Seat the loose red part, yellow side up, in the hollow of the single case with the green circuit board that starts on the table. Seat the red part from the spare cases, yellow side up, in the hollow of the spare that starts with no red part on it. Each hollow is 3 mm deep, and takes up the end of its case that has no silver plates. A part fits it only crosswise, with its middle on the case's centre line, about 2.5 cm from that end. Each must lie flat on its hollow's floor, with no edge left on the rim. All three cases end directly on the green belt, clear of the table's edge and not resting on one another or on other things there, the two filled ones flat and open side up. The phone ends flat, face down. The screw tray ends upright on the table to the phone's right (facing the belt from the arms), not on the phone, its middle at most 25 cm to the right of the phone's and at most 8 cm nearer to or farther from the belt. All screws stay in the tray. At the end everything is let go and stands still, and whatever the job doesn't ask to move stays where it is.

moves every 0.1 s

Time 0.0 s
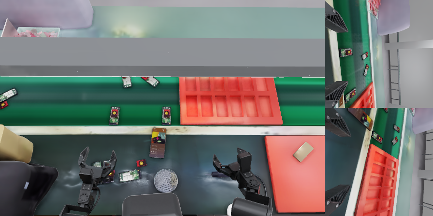C566 R576785327476558578596502528108e573772204 L438780329511523597599501488108e422760183

Le485497502
Le471493504
L501501499e465490506
L502502499e466489507
L502502499e466488509
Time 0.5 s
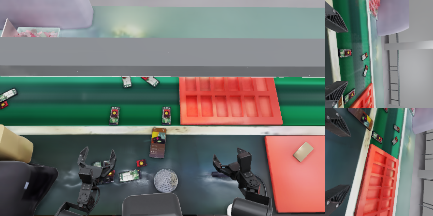C566 R576785327476558578596502528108e573772204 L438779330511523597599501489108e409756186

L502502499e467487511
Le462485514
Le460483517
Le460481519
Le460480522
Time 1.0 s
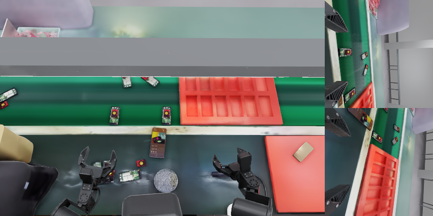C566 R576785327476558578596502528108e573772204 L438779330512523597599502488108e396751191

L499502500e460479525
L499502500e462478527
Le463477529
Le465476531
L498501500e467476533
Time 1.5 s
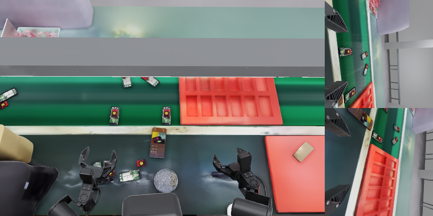C566 R576785327476558578596502528108e573772204 L439779329512523597599501488108e383744200

L498501500e469475534
L498501500e472475536
L497501500e474475537
L497502499e476474539
L497502499e479474540
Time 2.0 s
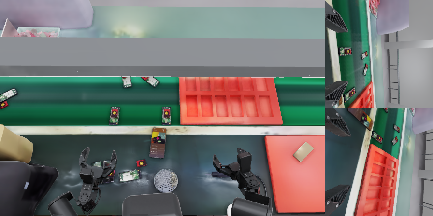C566 R576785327476558578596502528108e573772204 L439779329512523597599501487108e373735214

L496501500e481474541
L495501500e485476539
L494501500
L493502499
L493501499
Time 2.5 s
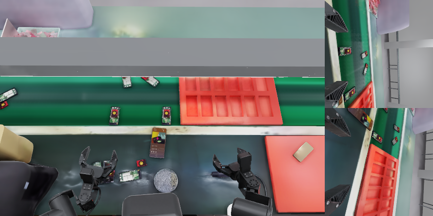C566 R576785327476558578596502528108e573772204 L439780330512523597599501487108e369730224

L495501499
L497500500
hold
hold
hold
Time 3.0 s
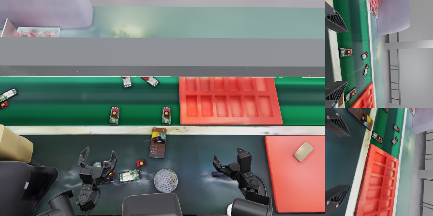C566 R576785327476558578596502528108e573772204 L438780329511523597599501488108e368728226

hold
hold
hold
L500504497496500500460
L500509493492500501460
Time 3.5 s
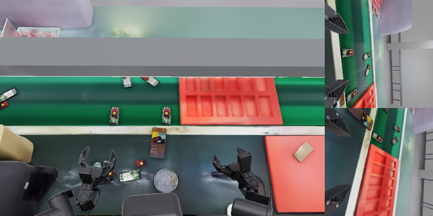C566 R576785327476558578596502528108e573772204 L438781329511527596599501489096e368726227

L503517488487500502461
L503524485483500501477
L504526484482500501492
L503526485482500502500
L504526485483500502500
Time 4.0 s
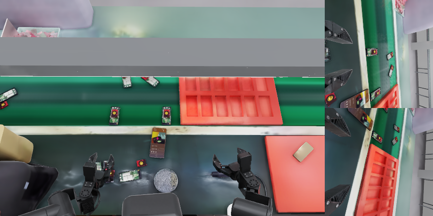C566 R576785327476558578596502528108e573772204 L438795320508556582599501490065e366722231

L503525487484500502500
L503527487483500501500
L503526489484500501500
L501526490485499501500
L501525492487499501500
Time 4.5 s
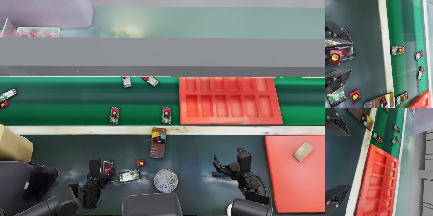C566 R576785327476558578596502528108e573772204 L439810312506579561600500490064e368729230

L501515496492500501500
L502513497494500500500
L501514496494500500500
L501515495494499500500
L501511497495499501500
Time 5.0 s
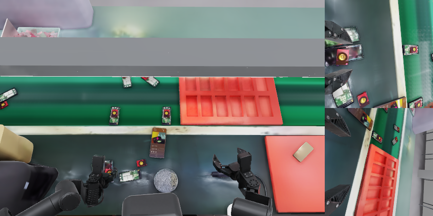C566 R576785327476558578596502528108e573772204 L439817310505585552600500491064e371736231

L502509497496500500500
L501506499
L500507499498500500500
L501508498
L502507499498500500500
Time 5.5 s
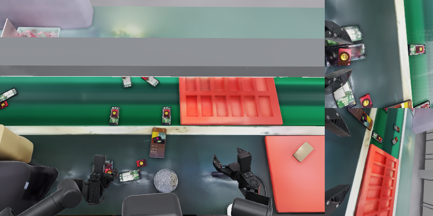C566 R576785327476558578596502528108e573772204 L439822309504588548600500491064e373740231

L501507498
L501504499
L501502499
hold
hold
L502504499499503500500
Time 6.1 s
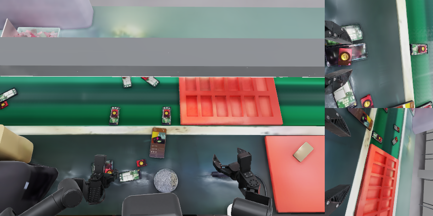C566 R576785327476558578596502528108e573772204 L439823308504588547600500490064e373741231

L502507498499505500500
L500505499500503500500
L499505499
L499507499
L500508499500501500500
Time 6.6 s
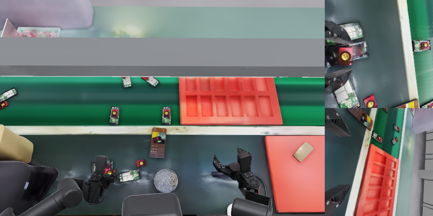C566 R576785327476558578596502528108e573772204 L440826308506588546599500487064e374741231

L501506499
L500503499
hold
hold
hold
L500500499500500500469
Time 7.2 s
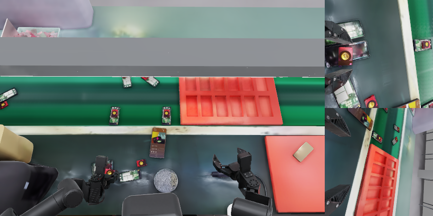C566 R576785327476558578596502528108e573772204 L440827308506588546599500486061e374742231

L500500499500500500469
L500500500500500500476
L500500501500500500490
L500500501500500500490
L500499501500500500490
L497493498500498500490
L493487496500495500490
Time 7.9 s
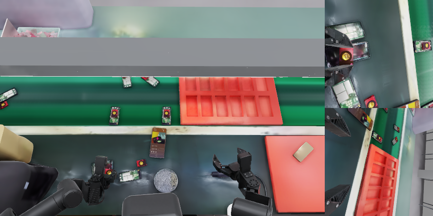C566 R576785327476558578596502528108e573772204 L439826308505588546599500488044e373740231

L483487491500489500490
L478491487500486500490
L484497487499491500490
L488501488499492500490
L487502491500491500490
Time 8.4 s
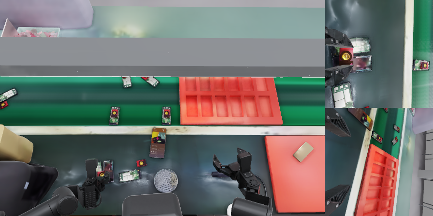C566 R576785327476558578596502528108e573772204 L431822304497588547600500507044e369732228

L487504490499492500490
L489503492499494501490
L492502494499495501490
L495503495500496500490
L495505496
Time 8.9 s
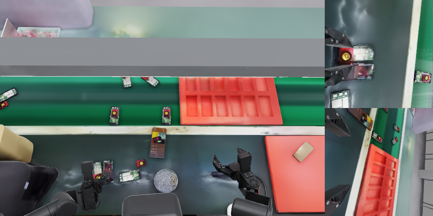C566 R576785327476558578596502528108e573772204 L427823301492588546599500516044e369730227

L495507496499498500490
L495507496499497500490
L497505497
L498504497
L499502498
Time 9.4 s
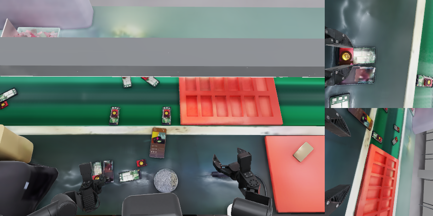C566 R576785327476558578596502528108e573772204 L425826300491588546598500519044e369730226

hold
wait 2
L499502498
L499503497
L499503498
L500502499
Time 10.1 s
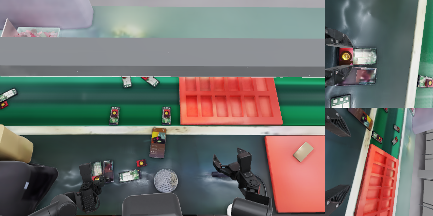C566 R576785327476558578596502528108e573772204 L425826300491589546598500519044e369730226

L500502500
L500502500
L500502500
hold
L500502500
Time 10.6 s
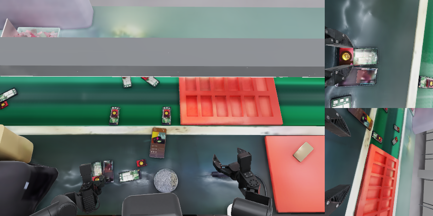C566 R576785327476558578596502528108e573772204 L424827299491589545598500519044e369731226

L500502501
L501502501
L501503501
L501502501
L500502500
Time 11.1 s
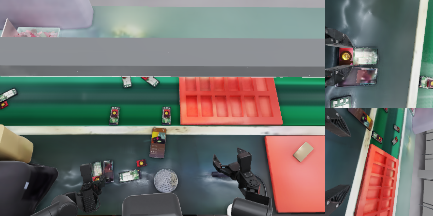C566 R576785327476558578596502528108e573772204 L425828299491589546598500519044e370732225

hold
hold
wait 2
L498500500
L497500500
L494500499
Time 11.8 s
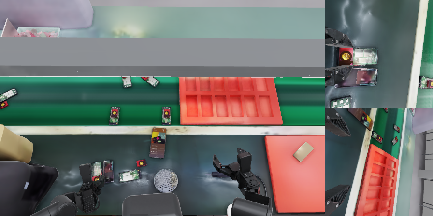C566 R576785327476558578596502528108e573772204 L424828299491589546598500519044e369731225

L492500498
L494500498
L494501498
L493500498
L493500498
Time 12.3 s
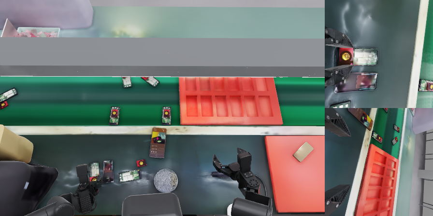C566 R576785327476558578596502528108e573772204 L421828299491588546598500519044e367726227

L494501498
L494501498
L493501498
L496500499
hold
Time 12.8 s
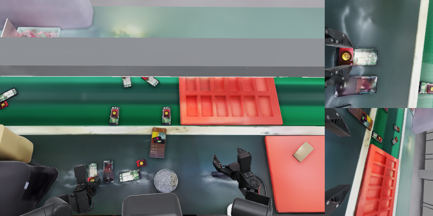C566 R576785327476558578596502528108e573772204 L419828298491588546598500519044e367723229

hold
hold
L500500500500499500514
L500499500500499500514
L501502501500501500511
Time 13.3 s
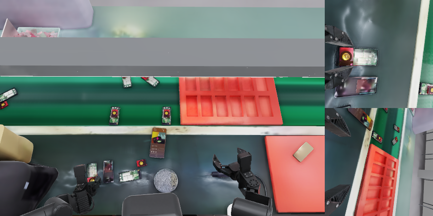C566 R576785327476558578596502528108e573772204 L418828298491589545598500520052e367723229

L501505502500503500505
L500507503501503500500
L499504502
hold
hold
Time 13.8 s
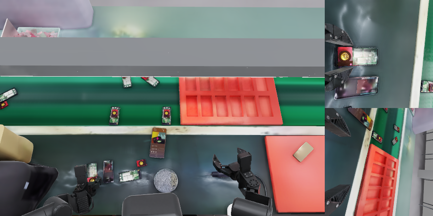C566 R576785327476558578596502528108e573772204 L418830299492588546599500517057e367724228

hold
hold
L500500500500500500482
L500500500500500500482
L500500500500500500486
L500500500500500500490
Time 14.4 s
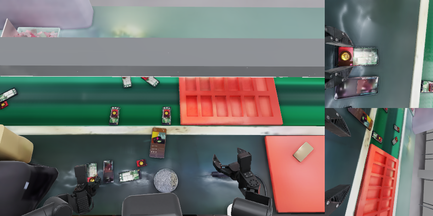C566 R576785327476558578596502528108e573772204 L418830299492588546599500517050e367724228

L500500500500500500490
L500500500500500500490
L500494505
L500488510
L501485522500502500490
L501486530
L500487537502502500490
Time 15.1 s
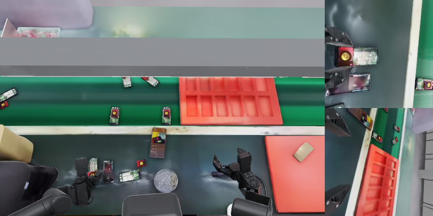C566 R576785327476558578596502528108e573772204 L419826306493589545599500514050e367726231

L500490538
L500492538501501500490
L500493538
L500494539502501500490
L501495538502502500490
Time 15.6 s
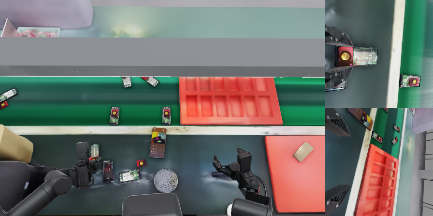C566 R576785327476558578596502528108e573772204 L419823324494589546599500511050e372738235

L501496537
L501496537501501500490
L501497537500502500490
L501498537
L501498537501501499490
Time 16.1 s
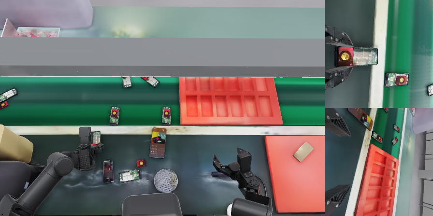C566 R576785327476558578596502528108e573772204 L419823339495589546600501509050e378747245

L501499536501502499490
L500500536
L501500536500501500490
L502501536500502500490
L501501536
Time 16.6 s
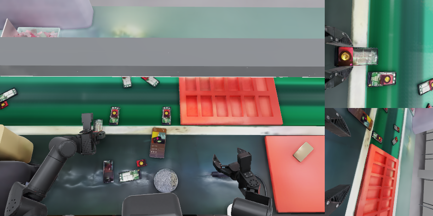C566 R576785327476558578596502528108e573772204 L420824358497589546600500505050e386751259

L501502535501501500490
L501503534501502500490
L501505533
L501505531500501500490
L502503521
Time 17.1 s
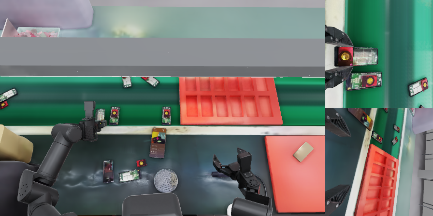C566 R576785327476558578596502528108e573772204 L420827374499588547600500503050e394750272

L501504516
L501506515500501500490
L502506514
L501504512
L501503509
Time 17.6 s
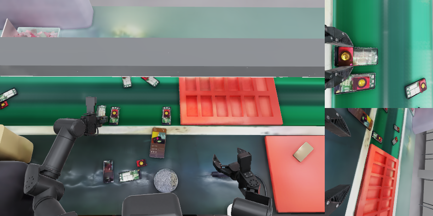C566 R576785327476558578596502528108e573772204 L420829380499588547600500502050e399749278

L501504506500501500490
L501505505
L501506505
L502506505
L502505504
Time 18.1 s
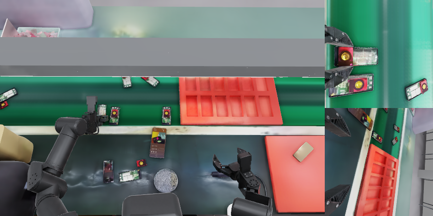C566 R576785327476558578596502528108e573772204 L420832383499588547600500501050e401748280

L501502502
hold
hold
hold
L501500500500500500514
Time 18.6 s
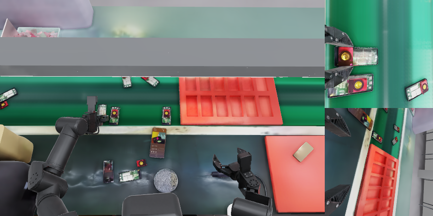C566 R576785327476558578596502528108e573772204 L420832383499588547600500501050e402748281

L501500500500500500509
L501500500500500500507
hold
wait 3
L501492496
L502484493
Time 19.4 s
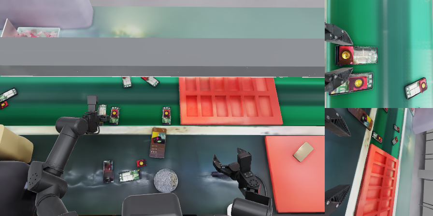C566 R576785327476558578596502528108e573772204 L421830382499588547600500501058e400749279

L503483482
L505485473500499500500
L506490467
L507492466499499500500
L507495464499498500500
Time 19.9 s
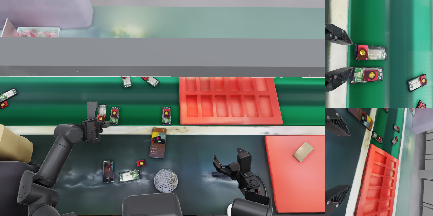C566 R576785327476558578596502528108e573772204 L424823369498588547600501503058e393751269

L508496464
L507498463500499500500
L507498464500498500500
L508500463
L507501463
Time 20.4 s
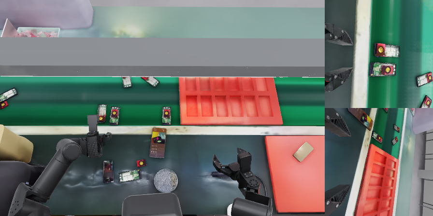C566 R576785327476558578596502528108e573772204 L428820352497588547600500506058e387754256

L507501463499499500500
L507501463
L508502463499498500500
L507503463
L509504463499499499500
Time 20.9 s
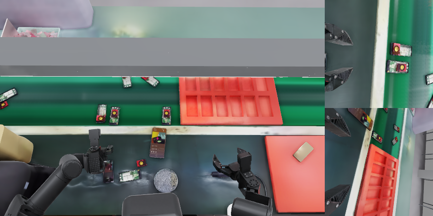C566 R576785327476558578596502528108e573772204 L431820336496588547600500509058e383753244

L508504463
L507506463499499500500
L507506465499498501500
L505505476
L505505481
